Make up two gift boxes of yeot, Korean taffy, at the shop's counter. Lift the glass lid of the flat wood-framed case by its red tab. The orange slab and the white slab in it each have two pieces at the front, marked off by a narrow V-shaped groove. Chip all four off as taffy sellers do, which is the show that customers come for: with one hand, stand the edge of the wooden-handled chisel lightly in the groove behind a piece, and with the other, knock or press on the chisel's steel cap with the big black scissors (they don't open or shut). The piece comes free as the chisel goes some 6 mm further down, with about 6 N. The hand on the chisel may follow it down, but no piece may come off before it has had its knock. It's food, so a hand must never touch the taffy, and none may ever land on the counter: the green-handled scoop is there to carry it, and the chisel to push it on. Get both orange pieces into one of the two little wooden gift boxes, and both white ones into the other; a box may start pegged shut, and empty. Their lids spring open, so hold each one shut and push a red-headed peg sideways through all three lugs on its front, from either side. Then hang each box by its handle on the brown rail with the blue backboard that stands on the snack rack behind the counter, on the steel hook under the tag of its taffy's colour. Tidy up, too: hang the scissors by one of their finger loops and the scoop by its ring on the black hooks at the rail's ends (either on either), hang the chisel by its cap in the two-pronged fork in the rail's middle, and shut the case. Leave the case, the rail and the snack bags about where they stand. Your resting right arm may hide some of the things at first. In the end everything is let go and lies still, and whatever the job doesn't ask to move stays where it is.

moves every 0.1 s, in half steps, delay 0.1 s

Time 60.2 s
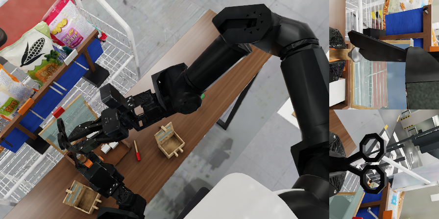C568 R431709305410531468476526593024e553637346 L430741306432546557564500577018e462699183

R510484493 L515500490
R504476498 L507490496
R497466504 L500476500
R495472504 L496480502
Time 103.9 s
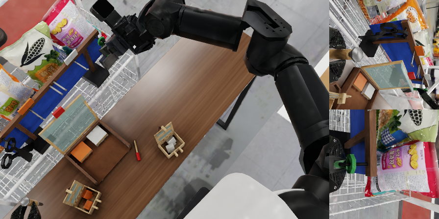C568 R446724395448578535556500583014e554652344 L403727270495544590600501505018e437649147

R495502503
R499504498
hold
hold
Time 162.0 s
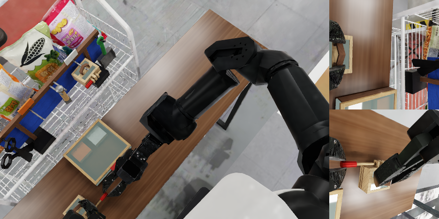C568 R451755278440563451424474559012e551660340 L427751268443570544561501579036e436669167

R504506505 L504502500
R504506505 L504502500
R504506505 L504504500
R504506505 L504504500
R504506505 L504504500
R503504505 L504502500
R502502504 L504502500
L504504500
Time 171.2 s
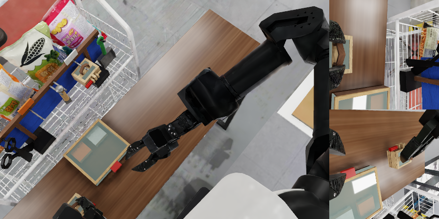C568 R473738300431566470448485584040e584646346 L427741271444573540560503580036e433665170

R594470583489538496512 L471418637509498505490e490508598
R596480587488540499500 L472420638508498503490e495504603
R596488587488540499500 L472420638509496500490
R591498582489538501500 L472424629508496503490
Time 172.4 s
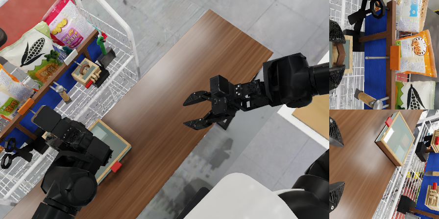C568 R511734337424564502502501600060e629639325 L417717320441571538556502583036e433661211

L501484511
R503502496 L502484513
R503502496 L501484511
L501484511
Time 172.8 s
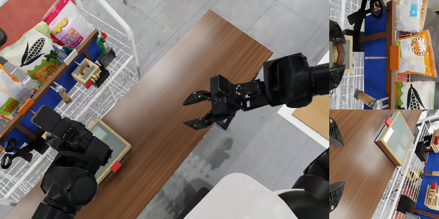C568 R511734337423564502503501600060e629639324 L416717320441571538556502583036e433661211

L501484511
L501484511
L501484511
L500488509
L501492506
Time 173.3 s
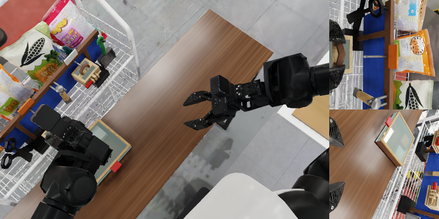C568 R512734337423564502503501600060e629639324 L416715320441571539556501583036e433661211

L502496504
L499496503
L499496503
L499496503
L501496502
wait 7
L490500507
L482500513
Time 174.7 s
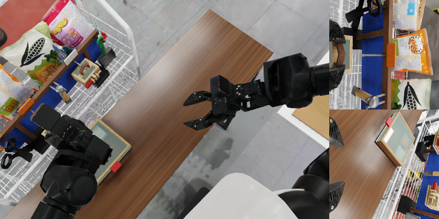C568 R512734337423564502503501600060e629639324 L416715321441570540556500583036e433660212

L469500519501500502490
L465500524
L466502521
L469500518
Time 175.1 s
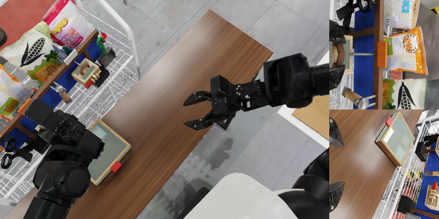C568 R512734337423564502503501600060e629639324 L412714325441569541556500583036e434659214

L474502515
L476500514
L485502510
L488504508
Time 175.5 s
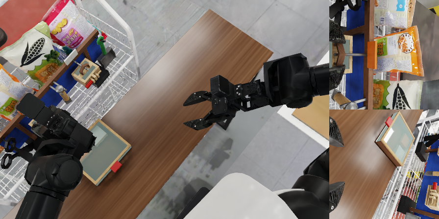C568 R512734337423564502503501600060e629639324 L406714329440569541556500583036e434658216

L490508507
L489510505
L493510504
L496512502
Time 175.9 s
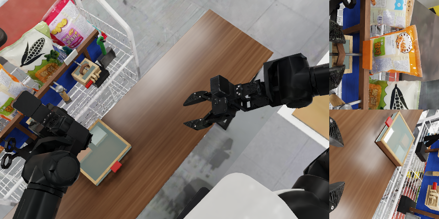C568 R512734337423564502503501600060e629639324 L404715330440569541556499583036e435657218

L498514501
L497514499
L499510498
L501508497
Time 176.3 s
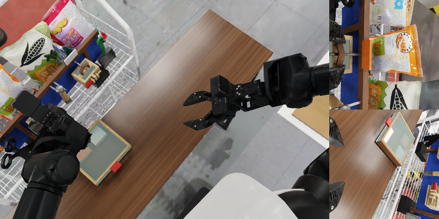C568 R512734337423564502503501600060e629639324 L403716331440569541556500583036e435658218

L501508497
L501508497
L501508497
L501508497
L501508497
L501506497
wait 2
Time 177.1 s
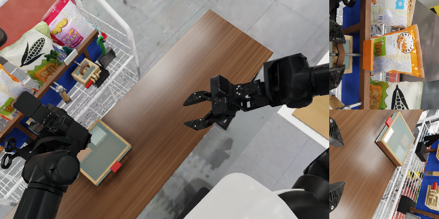C568 R512734337423564502503501600060e629639324 L403717330440569541556500583036e435658218

hold
L500502500500500500525
L500500500500500500525
L500500500500500500523
L500500500500500500511
hold
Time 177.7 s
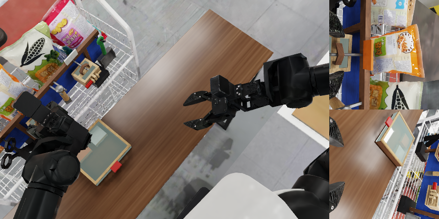C568 R512734337423564502503501600060e629639324 L403717331440569541556500583058e435658218

hold
hold
hold
L508492494
L516482488
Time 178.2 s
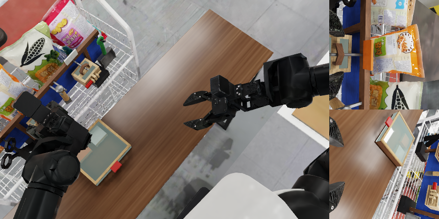C568 R512734337423564502503501600060e629639324 L403717330440569541556500583059e435658218

L533462477
L545446469
L574452464506510504500
L591466458510518506500
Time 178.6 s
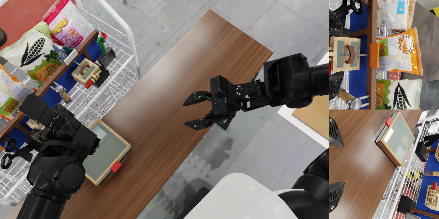C568 R512734337423564502503501600060e629639324 L411709325440568542557500582059e433657213

L612496447508528507500
L620508444509532509500
L620512444509530509500
L614512447509528509500
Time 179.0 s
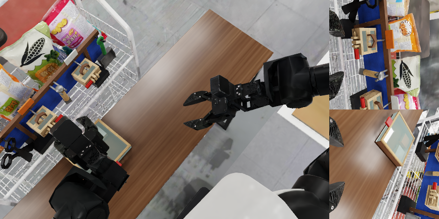C568 R512734337423564502503501600060e629639324 L433706316445560558572499570059e430661201

L593510454508524507500
L575512461505518506500e508530463
L548508475504512505500e510526475
L532508484501508502500
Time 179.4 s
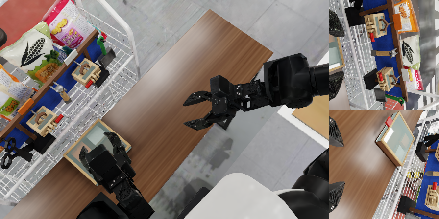C568 R512734337423564502503501600060e629639324 L450706309451553569582500558059e431665194

L512504492
L505504496
L501502497
hold
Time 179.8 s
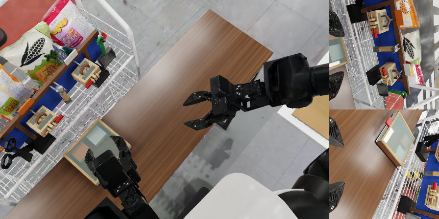C568 R512734337423564502503501600060e629639324 L452707308453553571583500556059e432667192

hold
hold
hold
hold
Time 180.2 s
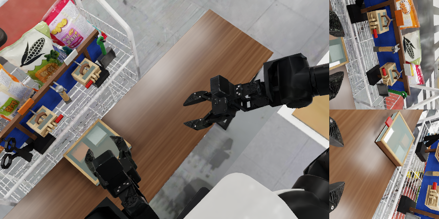C568 R512734337423564502503501600060e629639324 L453707308453553571583500556059e432667192

hold
hold
hold
hold
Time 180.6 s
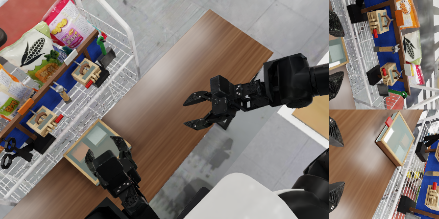C568 R512734337423564502503501600060e629639324 L453707307453553570583500556059e432667192

hold
hold
hold
hold
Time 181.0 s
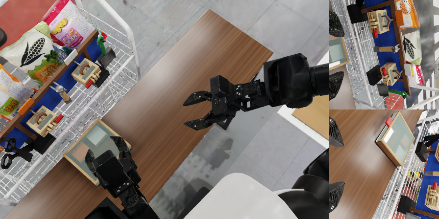C568 R512734337423564502503501600060e629639324 L453707307453553570583500556059e432667192

done
